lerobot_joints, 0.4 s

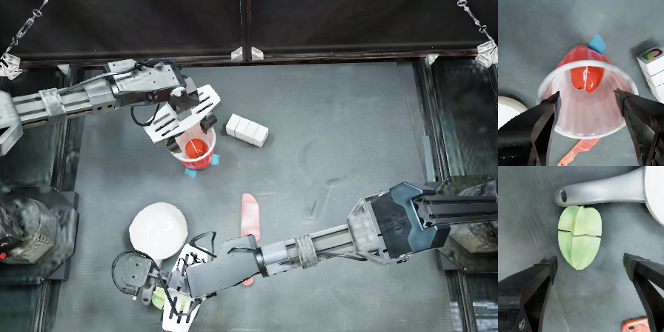R joints 12 49 -40 176 -63 -150, -129 141 48, 0 31 -95, 97 -24 -8, 67. L joints 28 12 11 1 67 -99, 176 119 100, 0 0 -100, 58 -82 0, 58. Camera -197 -3 948, 35 0 -94, -2 -100 -1
{"right_j1.pos": 12.2, "right_j2.pos": 48.6, "right_j3.pos": -39.5, "right_j4.pos": 175.7, "right_j5.pos": -62.8, "right_j6.pos": -150.5, "right_grip.pos": 100, "left_j1.pos": 27.8, "left_j2.pos": 12.0, "left_j3.pos": 11.2, "left_j4.pos": 0.7, "left_j5.pos": 66.6, "left_j6.pos": -98.8, "left_grip.pos": 86}

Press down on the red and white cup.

{"right_j1.pos": 12.9, "right_j2.pos": 47.6, "right_j3.pos": -40.5, "right_j4.pos": 175.4, "right_j5.pos": -63.3, "right_j6.pos": -150.1, "right_grip.pos": 100, "left_j1.pos": 27.6, "left_j2.pos": 12.3, "left_j3.pos": 11.1, "left_j4.pos": 0.8, "left_j5.pos": 67.2, "left_j6.pos": -98.6, "left_grip.pos": 89}
